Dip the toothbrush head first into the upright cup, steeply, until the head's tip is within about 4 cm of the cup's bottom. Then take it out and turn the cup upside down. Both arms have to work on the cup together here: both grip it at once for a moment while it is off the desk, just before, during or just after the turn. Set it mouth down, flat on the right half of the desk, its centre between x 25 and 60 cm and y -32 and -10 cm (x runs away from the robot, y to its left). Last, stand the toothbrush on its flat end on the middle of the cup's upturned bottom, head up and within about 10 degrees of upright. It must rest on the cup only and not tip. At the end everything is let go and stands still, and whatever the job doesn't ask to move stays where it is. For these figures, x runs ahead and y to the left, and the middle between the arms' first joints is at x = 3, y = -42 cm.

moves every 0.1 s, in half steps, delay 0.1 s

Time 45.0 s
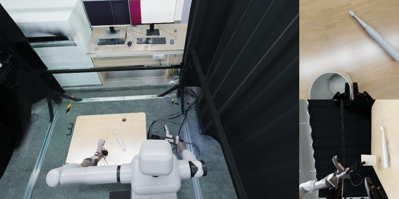C555 R499833372401490512490599497043e585794302 L401847345511582557599498484006e380720275

R497508487503506503500e508500491 L532456515509488469495
R496506489503504503500e507500495 L538462514507488467495
R496512483504502501500 L541466517507488465495
R497512485503504503500 L545468518509488467495
R496512483502506502500 L547470520509488467495
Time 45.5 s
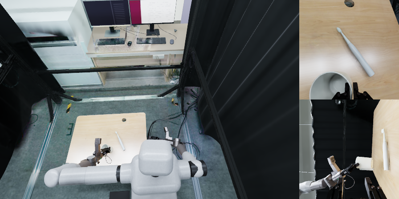C555 R498835369402487517487599502043e585795300 L410837349527571565595470494006e381717274

R496512483502506500500 L555472520507488465495
R495510485503506503500 L559474523507488465495
R497510487505506503500 L562476524509488465495
R495512485503504503500 L564478524509488465495
R494512482503504503500 L565480522507490465495
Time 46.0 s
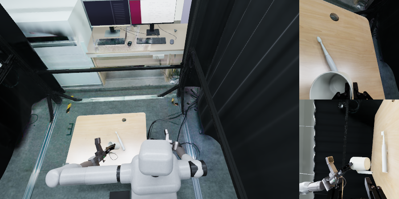C555 R498838366403485521486599506043e584796297 L424831355539556573581442501006e380721275

R494510482503504503500 L564480524507490465495
R496512483503504503500 L564480526509488465495
R495512485503506503500 L564482524509488465495
R493512484504506501500e501500494 L564484524507488465495
R491510484503506503500e501500494 L561486523507488465495
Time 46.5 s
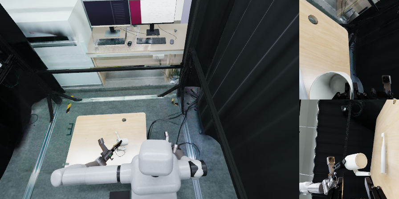C555 R496840364405482526484598512043e582796295 L439825362545536582559420503006e381733276

R492512482504504501500 L561486521507488465495
R491508486503506503500 L557488520507488465495
R490506488505506503500 L555488520507488465495
R494506491 L532494511505492478495
R493504492502502502500 L527494508504494480495e513542488
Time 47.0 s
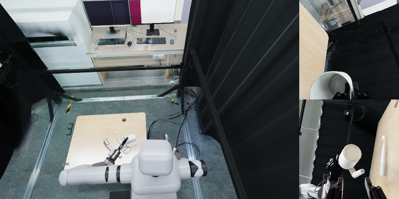C555 R495842361406479529484597516043e581797294 L452822367545519587535407502006e383746277

R493502494502504502500 L526492512505490478495e517548485
R491502494502504502500 L529494508505490478495
R493502496 L523496507503494484495
R494502499 L519496508502496488495
R496500499502502500500e505498507 L517494506502498492495
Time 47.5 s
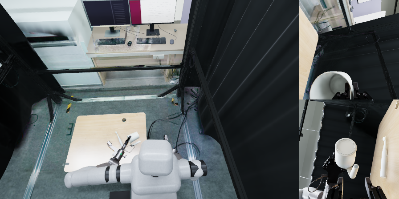C555 R494843360408478531483597518043e579797294 L458820370541508591520402500006e386755276

R496498501e507498508 L514494503501498494495
R495502497 L511494504501498494495
R496500499 L513494505502498492495
R496498499 L513494505501498494495e511518486
R496498499 L509496504501498496495e510516484
